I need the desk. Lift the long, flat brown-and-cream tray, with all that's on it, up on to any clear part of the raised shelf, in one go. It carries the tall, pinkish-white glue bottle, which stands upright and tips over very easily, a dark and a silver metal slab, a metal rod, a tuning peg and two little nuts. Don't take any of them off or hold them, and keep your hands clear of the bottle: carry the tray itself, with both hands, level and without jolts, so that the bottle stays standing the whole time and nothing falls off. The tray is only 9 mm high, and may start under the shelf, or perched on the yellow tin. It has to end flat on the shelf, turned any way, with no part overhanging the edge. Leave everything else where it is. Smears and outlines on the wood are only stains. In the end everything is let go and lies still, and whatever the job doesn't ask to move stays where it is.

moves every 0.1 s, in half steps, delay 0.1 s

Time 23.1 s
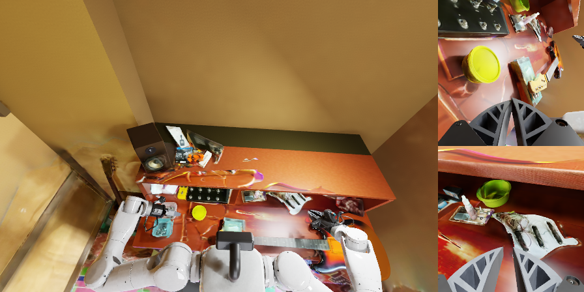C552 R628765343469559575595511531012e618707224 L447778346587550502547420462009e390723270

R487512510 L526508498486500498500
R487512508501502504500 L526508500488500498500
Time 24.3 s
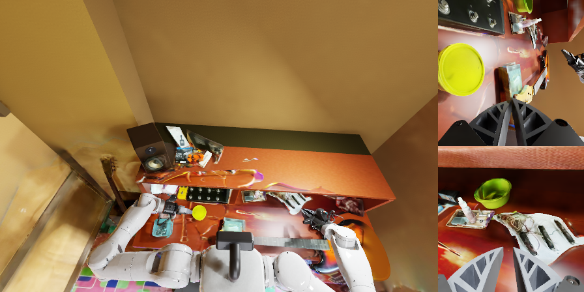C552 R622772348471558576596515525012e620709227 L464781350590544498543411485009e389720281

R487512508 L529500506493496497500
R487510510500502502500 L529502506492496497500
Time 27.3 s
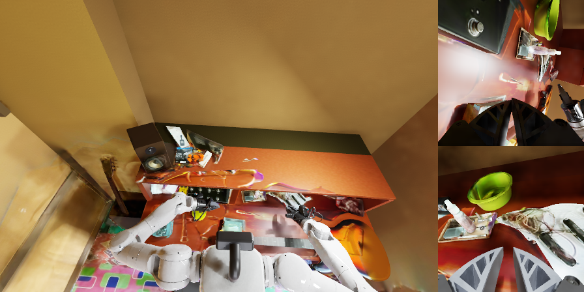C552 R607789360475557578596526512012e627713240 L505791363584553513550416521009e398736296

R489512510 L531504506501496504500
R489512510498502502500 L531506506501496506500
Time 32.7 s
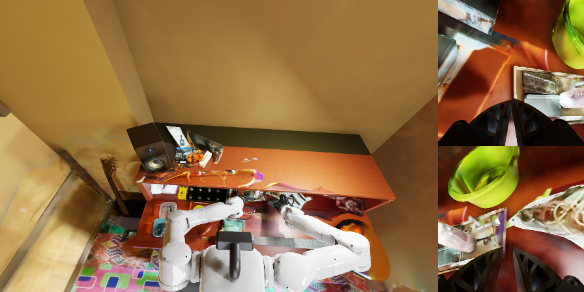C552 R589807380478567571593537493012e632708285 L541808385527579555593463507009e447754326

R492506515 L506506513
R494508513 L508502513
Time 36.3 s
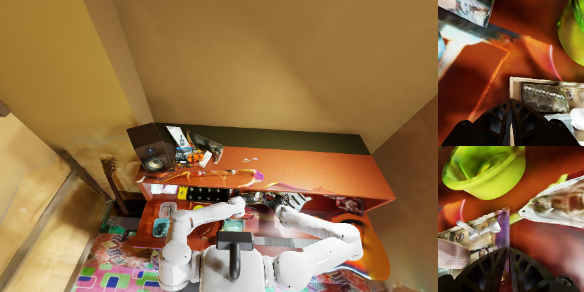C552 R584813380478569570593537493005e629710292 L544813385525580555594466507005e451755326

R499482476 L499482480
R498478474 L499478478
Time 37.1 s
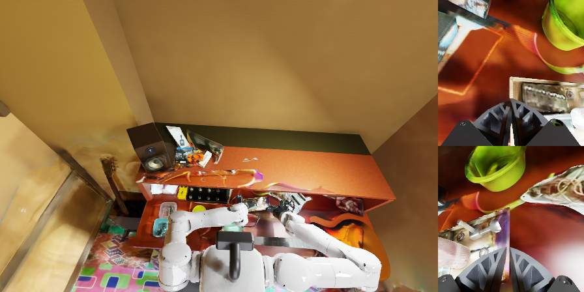C552 R586800365478569569593537493005e633711263 L546800370525580554594466507005e451755326

R527434464504506501497 L530434471
R532432467504506501497 L533432475502504498496
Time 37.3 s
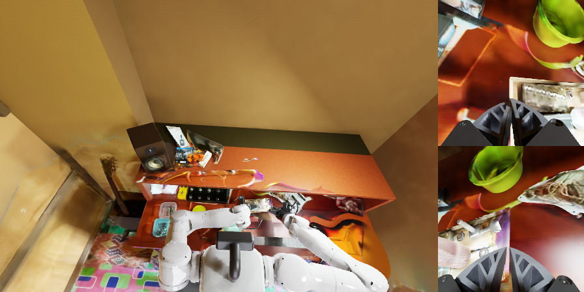C552 R588794360479569569593537492004e631713252 L548794366526581553594467506005e453754327

R534432469504508501497 L535432475502506498496
R534434469504510501497 L537434477504506497496
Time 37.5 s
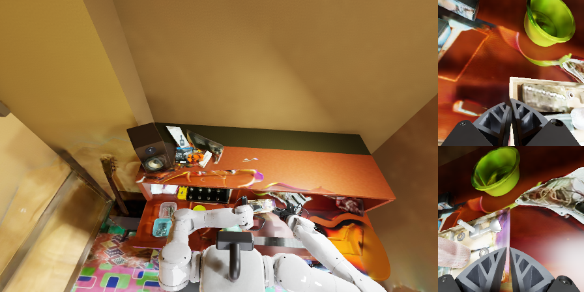C552 R591788357480569569592537490004e628714242 L551788363527581552594466505005e456750330

R536434469504510499497 L538432481506508499496
R536432469504510499497 L538428486506512501496e531398558
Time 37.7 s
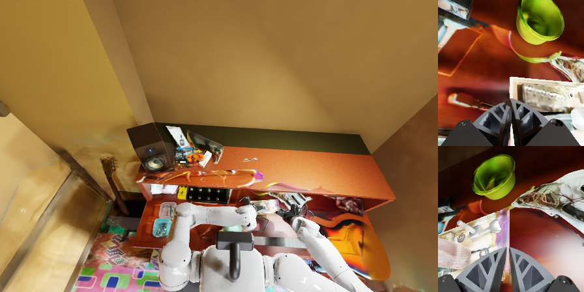C552 R595782353482569570592537487004e624715234 L555783360528581552594466503005e459742336

R536432471504510499497 L541426490506512499496
R537432475504510499497 L541426492506510499496
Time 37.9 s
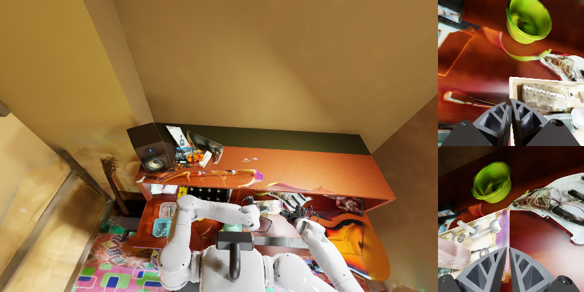C552 R598776350484569571592537485004e620715228 L559776358530580551594466498005e462734340

R535432475504510499497 L539428492502510498496e534424525
R534428481504510499497 L540424498504508497496
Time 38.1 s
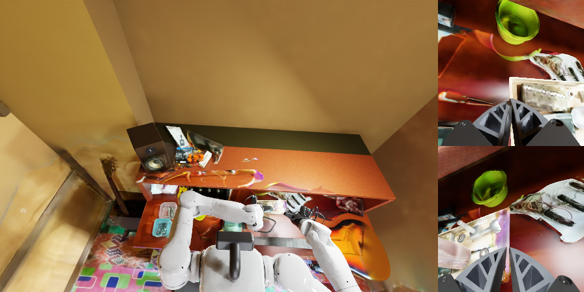C552 R601771347485569571591537483004e618715224 L561772356531581550594466496005e465729342

R534426485504508499497 L538422501504506497496
R533426491502506500497 L537422503502506498496e530428512
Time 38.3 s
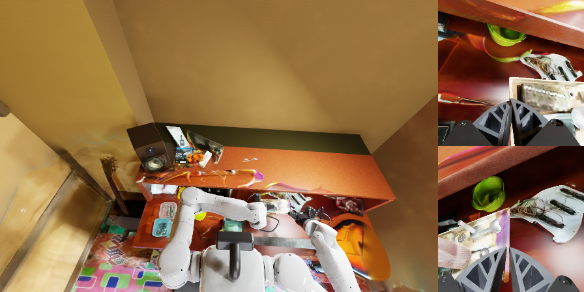C552 R605762345488569572590537479004e615715221 L566763355533581549594466493005e468721344

R530424500502506500497 L533418507504504497496e527422508
R526430510504504497497 L529424518506502499496
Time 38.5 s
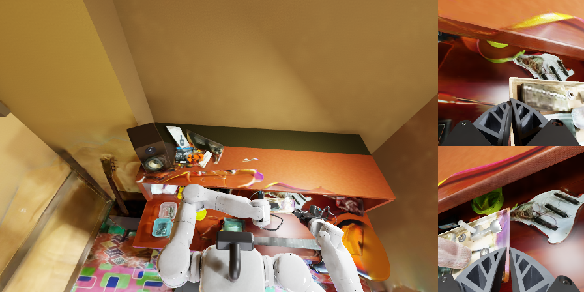C552 R608755344489569572590538477004e614714220 L569756356534581549594466492005e471715345

R523440517e516468512 L525434523
R513460522e519464518 L518452526
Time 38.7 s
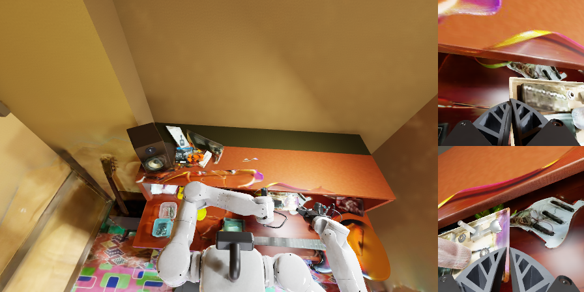C552 R610749346490568572590538477004e615712221 L571750357534580549594466491005e473711345

R508474525 L512468527502502498496e496448503
R504486526 L508480529e488446504
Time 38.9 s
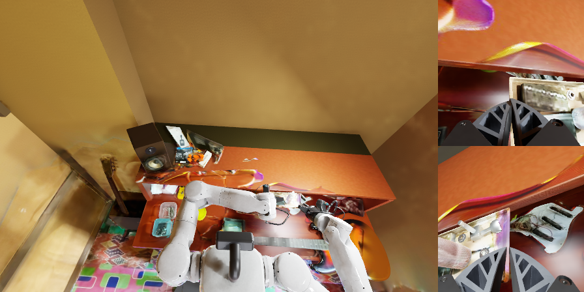C552 R612747348491569572590537477004e618710223 L573748359534581548594466491005e474707345

R500488530 L503480534
R500494530 L503486532
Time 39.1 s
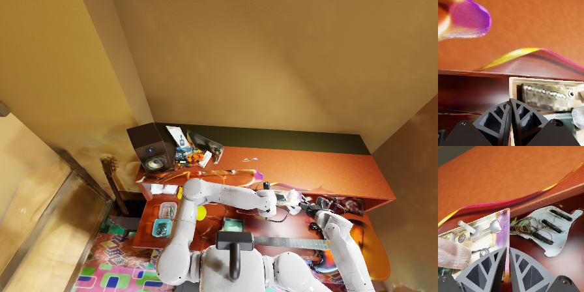C552 R612746351490568572590537477004e620709226 L573747363534580549594466490005e473704345

R500496528e518480526 L503490532e492466499
R500496528e516478524 L505492532e492458499
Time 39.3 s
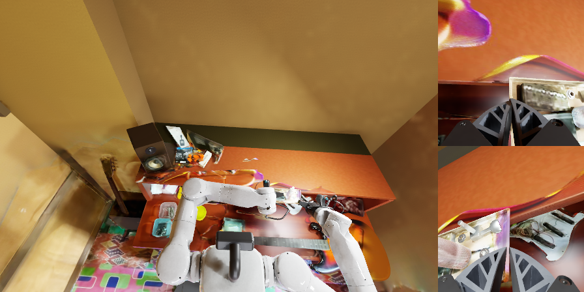C552 R612746353491569572590537477004e622708229 L573747365534580548593466490005e472701345

R498496531 L503488534
R498498529 L503490534
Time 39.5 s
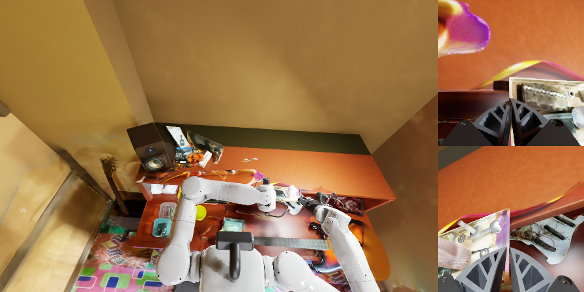C552 R612745356491568572590537477004e623706232 L573746368534580549594466490005e472699345

R498500529 L503494532
R498500529 L503494532e496476499
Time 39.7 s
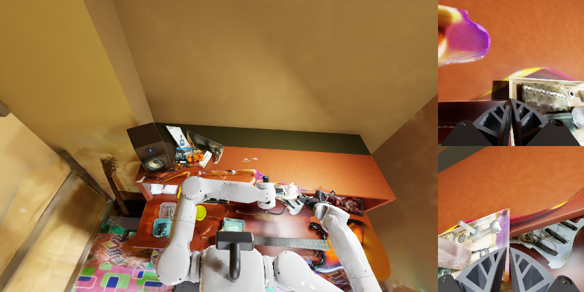C552 R613745359491568573590537477004e625706235 L574746371534580549594466490005e472698345

R498502529 L503496532e496476499
R498500531 L501490534
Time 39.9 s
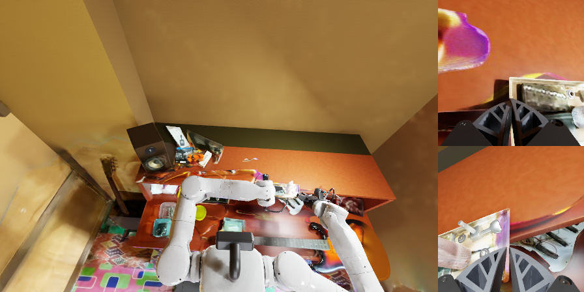C552 R613746362491568573590537477004e626706237 L574747374534580549594466490005e471697345

R498502529 L503494532
R498502527 L502496530
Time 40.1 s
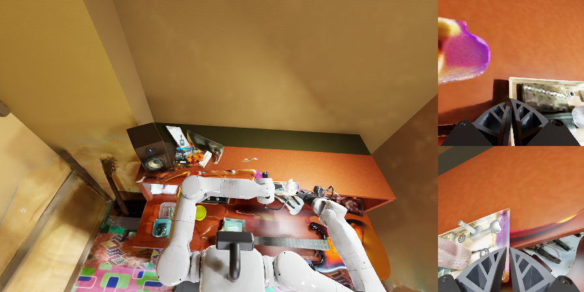C552 R613746364491568573590537477004e627706240 L574747376534580549594466490005e471696345

R498502527 L502496528
R498502516 L503496520
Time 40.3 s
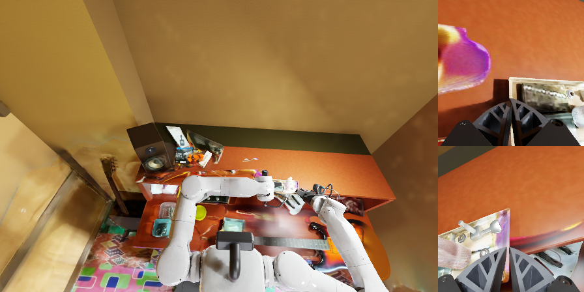C552 R613746368490568573590537477004e629706243 L574747379534580549594466490005e471696345

R498502514 L503496518
R501502518 L503496522
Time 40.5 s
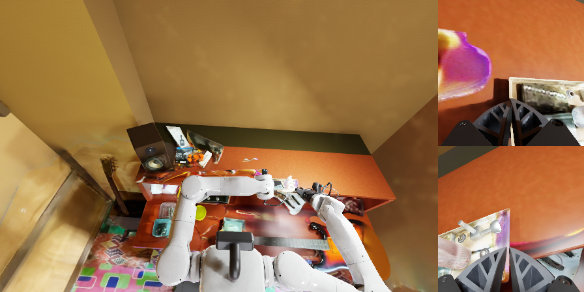C552 R613746369490568573590537477004e629706244 L574747380534580549594466490005e472696345

R499502518 L503496522
R500502516 L505496520
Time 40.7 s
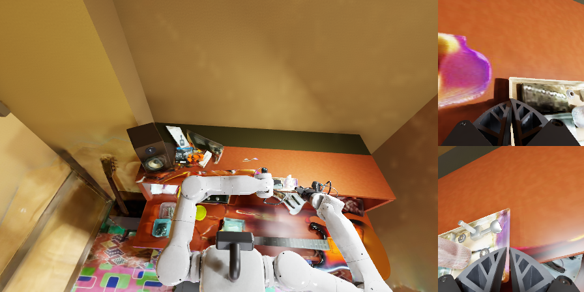C552 R613746371490568573590537477004e630706247 L574747383534580549594466490005e472697345

R500502516 L505496518
R498502514 L503496518
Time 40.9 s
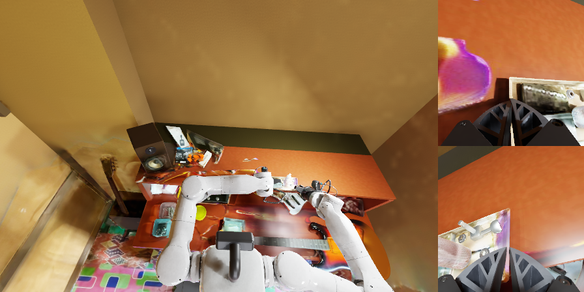C552 R613746373490568573590537477004e631706248 L574747384534580549594466490005e472697345

R498502512 L502496516
R499502508 L504494512
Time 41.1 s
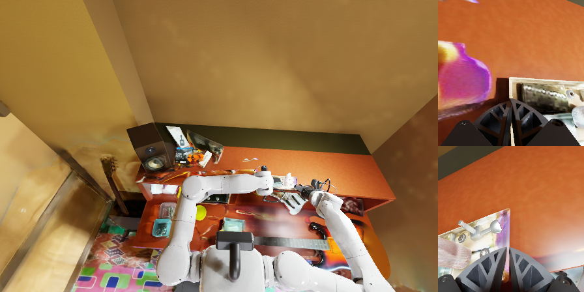C552 R613746374490568573590537477004e631706249 L574748385534580549594466490005e472697345

R499502508 L503496510
R499504508 L504496512
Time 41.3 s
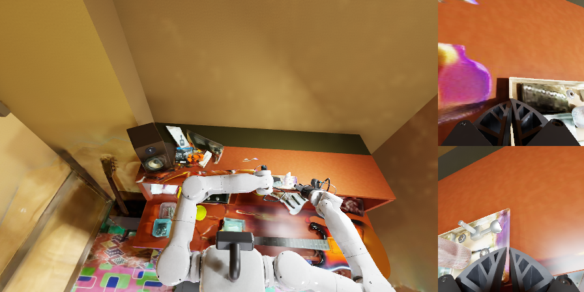C552 R613747374490568573590537477004e631706250 L574748386534580549594466490005e472697345

R499504508 L504496512
R499504508 L504496512
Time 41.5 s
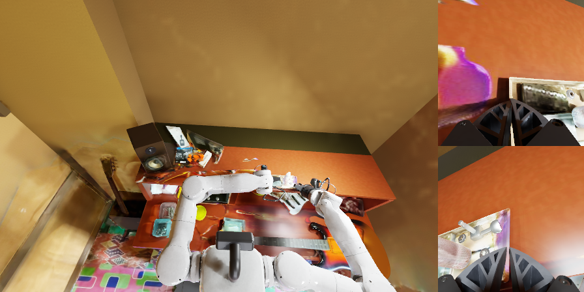C552 R613747375490568573590537477004e631706251 L574748387534580549594466490005e472697345

R499504508 L504496512
R499502508 L503498510
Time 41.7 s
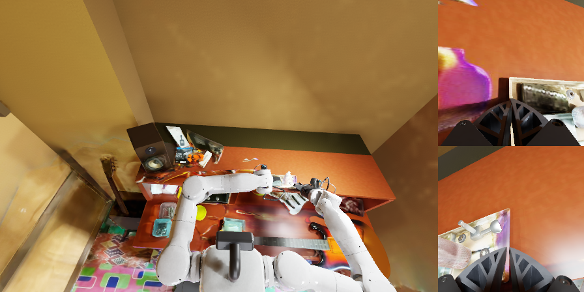C552 R613747376490568573590537477004e632706252 L574749388534580549594466490005e473697345

R499502506 L503496510
R499504504 L503498508
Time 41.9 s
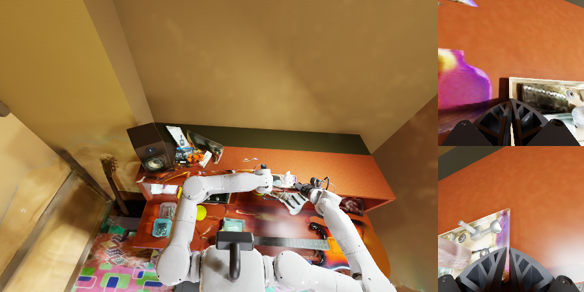C552 R613747377490568573590537477004e632706252 L574749388534580549594466490005e473697345

R499506504 L503500508
R499508504 L503500508
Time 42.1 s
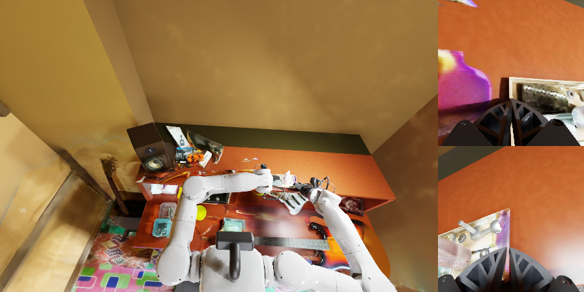C552 R614748377490568573590537477004e632706253 L574749389534580549593466490005e473698345

R497508505 L503500506
R498508502 L503502506
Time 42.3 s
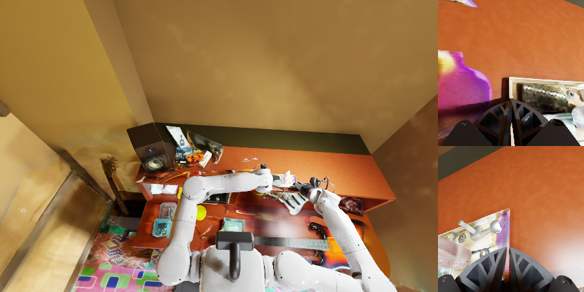C552 R614748377490568573590537477004e632706253 L574749389534580549593466490005e473698345

R498510502 L503504506
R498510502 L501504504
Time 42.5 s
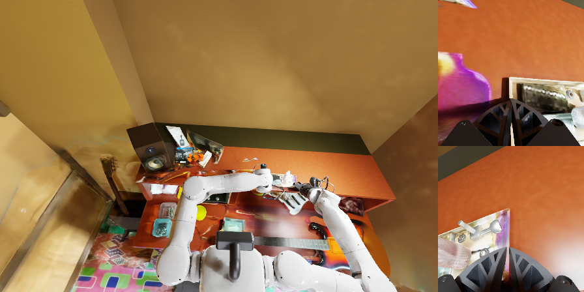C552 R614749378491568573590537477004e632706253 L575749390535580550593466490005e473698345

R496508501 L500504502
R496506499
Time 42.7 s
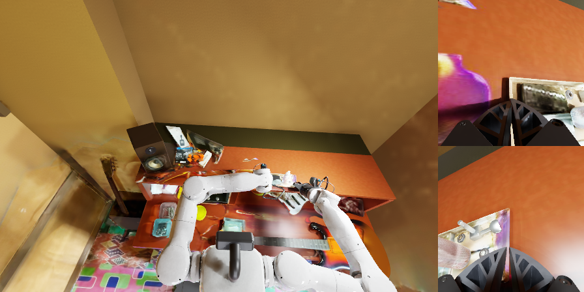C552 R614749378491568573590537477004e632706253 L575749390535579550593465490005e473698345

R496504499
R496504499
R496504499
R496504499
R496502499
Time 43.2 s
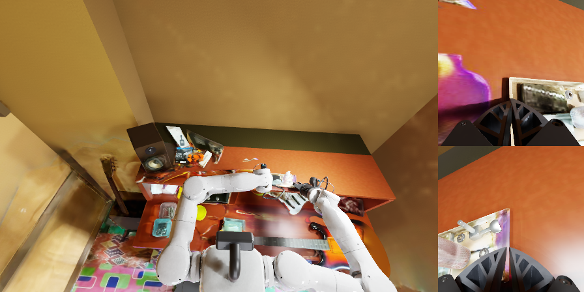C552 R614749378491568573590537477004e632706254 L575749390535579550593465490005e473698345

hold
R498502498500500500514 L500502500500500500514
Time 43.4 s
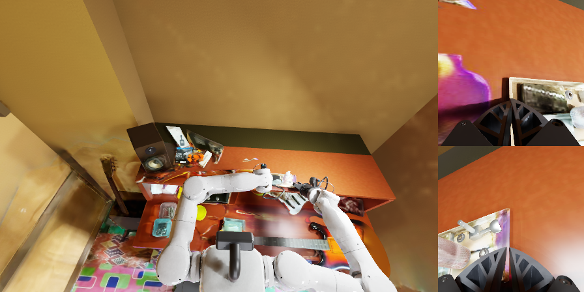C552 R614749378491568573590537477004e632706254 L575749390535579550593465490005e473698345

R498502498500500500508 L500502500500500500506
hold
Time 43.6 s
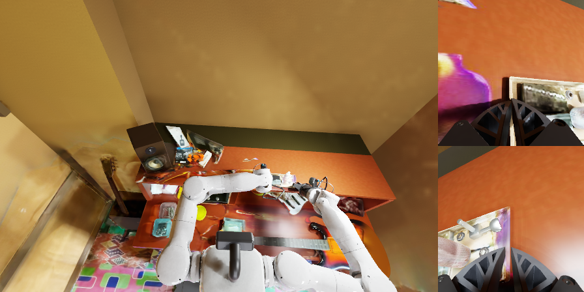C552 R613750378490568573590537478013e632706254 L575750390535579550593465489012e473698345

R504500499
hold
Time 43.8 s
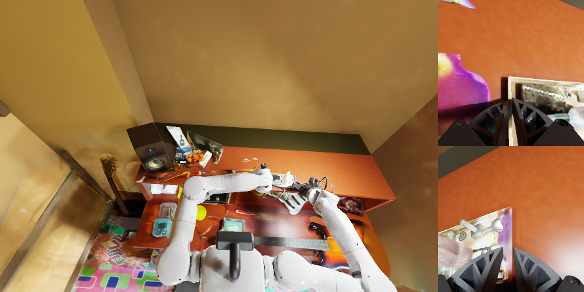C552 R613750378490568573590537478012e632706254 L575750390535579550593465490010e473698345

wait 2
R504494499 L496496501
R506488499 L494490501
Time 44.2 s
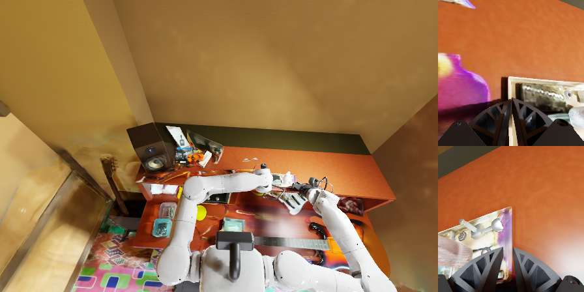C552 R613750378490568573590537477012e632706254 L575750390535579550593465490010e473698345

R510474497 L490476499
R513462494 L488464498
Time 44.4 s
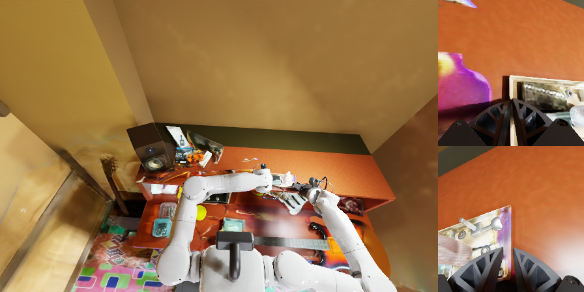C552 R613749377490569572590537478012e632706253 L574749389534580549594466490010e472697345

R526446484 L477444493
R535434473 L464432487
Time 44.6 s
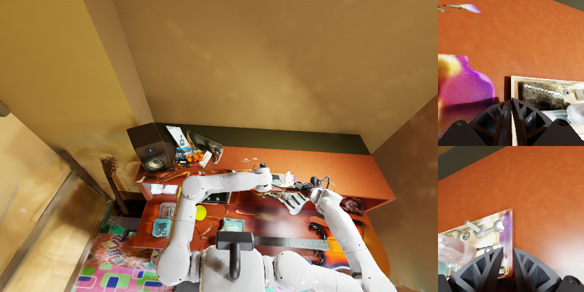C552 R614744375489569571590537478012e632706252 L572745388534580549594466490010e470695345

R538430470504504501529 L462428487502500498530
R537434473504504501529 L464432485502500498530
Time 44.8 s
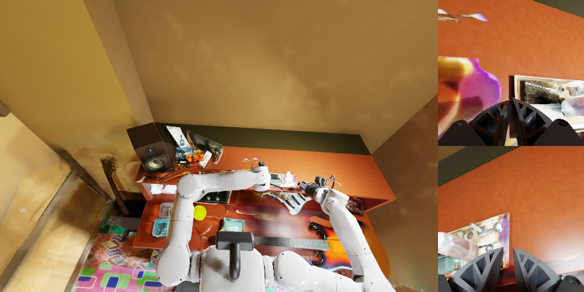C552 R617740373489569572590537478018e631706250 L569740387534580549594466490016e467693345

R527452480504502499516 L472450490502500498517
R520466487 L483464494
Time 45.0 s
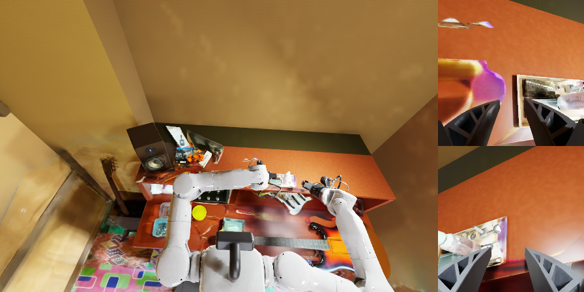C552 R621733370490568572590537477040e630706247 L565734385535580549593466489039e463691345

R511482492 L492480497
R506490499 L498486500
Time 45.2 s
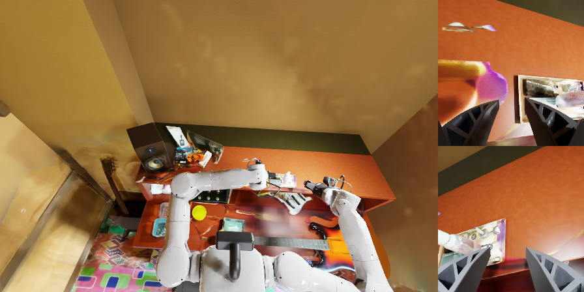C552 R621732369490568572590537478040e630707247 L564733384535580549593466489039e462690345

R504494499 L500490502
R504494499 L500492502
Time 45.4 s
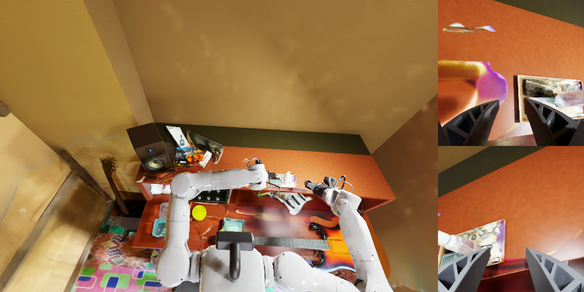C552 R621732369490568572590537478040e630707246 L564732384535580549593466489039e462690345

R504494499 L500492502
R502494500 L500494502
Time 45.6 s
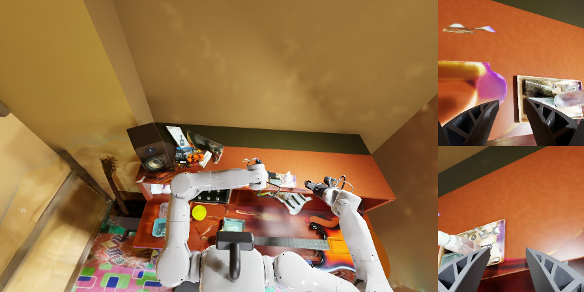C552 R622732369490568572590537477040e630707246 L564732384535580549593466490039e462690345

R502494500 L500496502
hold
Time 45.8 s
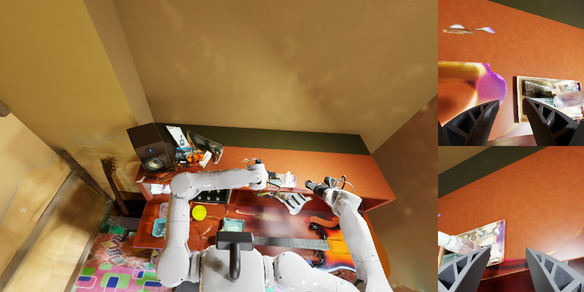C552 R622731369490568573590537477040e630707246 L564731384535580549593466489039e462690345

hold
hold
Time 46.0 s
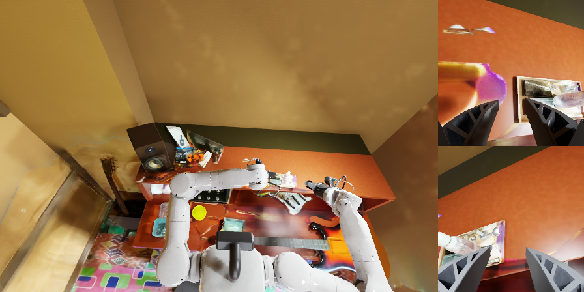C552 R622731369490568573590537477040e630707246 L564731384535580549593466489039e462690345

hold
hold
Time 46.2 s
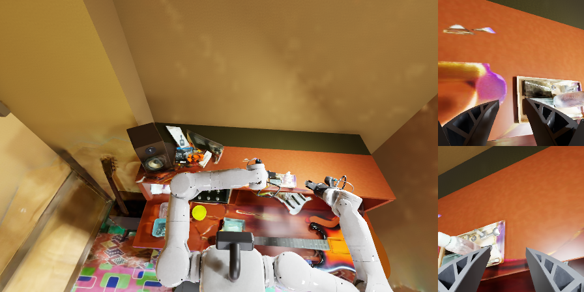C552 R622731369490568573590537477040e630707246 L564731384535580549593466489039e462690345

hold
hold
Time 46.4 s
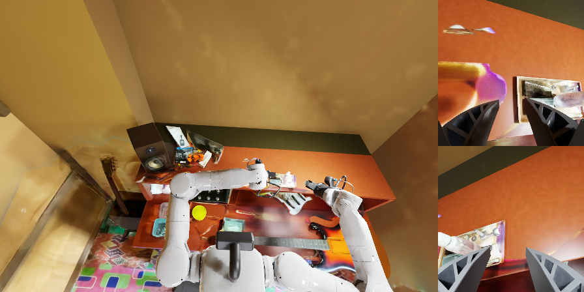C552 R622731369490568573590537477040e630707246 L564731384535580549593466489039e462690345

hold
hold
